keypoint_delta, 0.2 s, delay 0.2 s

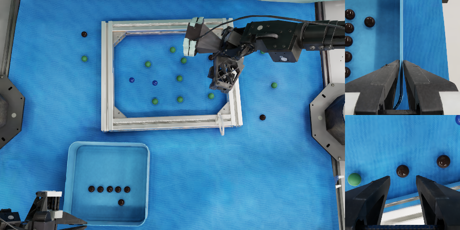R 134 748 284, -20 98 4, 23 1 97, 28. L -184 730 -96, 73 68 -1, -2 0 -100, 3. Camera 791, 3 98 21, 100 -3 0

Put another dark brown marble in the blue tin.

R497518501502501494504502503 L500500500500500504500500495
